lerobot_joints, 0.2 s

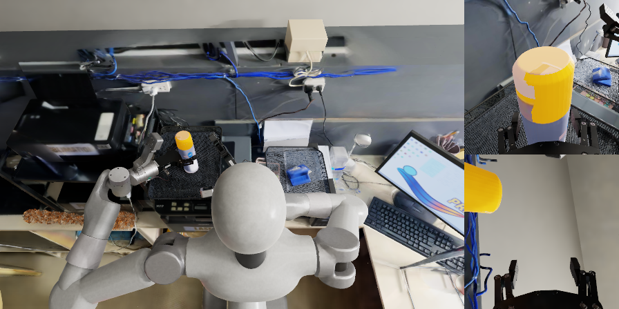R joints 51 25 -77 -129 -87 46 18, 344 113 583, 59 57 57, -66 -7 75, 69. L joints 44 69 -55 -129 -76 30 -31, 381 223 449, 64 -71 -28, -74 -67 1, 69. Camera -165 36 1277, 54 2 -84, 1 -100 -2
{"right_j1.pos": 50.8, "right_j2.pos": 24.9, "right_j3.pos": -76.7, "right_j4.pos": -128.8, "right_j5.pos": -86.6, "right_j6.pos": 46.4, "right_j7.pos": 17.5, "right_grip.pos": 98, "left_j1.pos": 44.4, "left_j2.pos": 68.7, "left_j3.pos": -55.3, "left_j4.pos": -128.5, "left_j5.pos": -75.7, "left_j6.pos": 30.0, "left_j7.pos": -31.2, "left_grip.pos": 98}

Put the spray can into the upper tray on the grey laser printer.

{"right_j1.pos": 50.8, "right_j2.pos": 24.9, "right_j3.pos": -76.7, "right_j4.pos": -128.8, "right_j5.pos": -86.6, "right_j6.pos": 46.4, "right_j7.pos": 17.5, "right_grip.pos": 99, "left_j1.pos": 44.8, "left_j2.pos": 67.1, "left_j3.pos": -57.7, "left_j4.pos": -128.5, "left_j5.pos": -75.3, "left_j6.pos": 31.7, "left_j7.pos": -33.4, "left_grip.pos": 100}
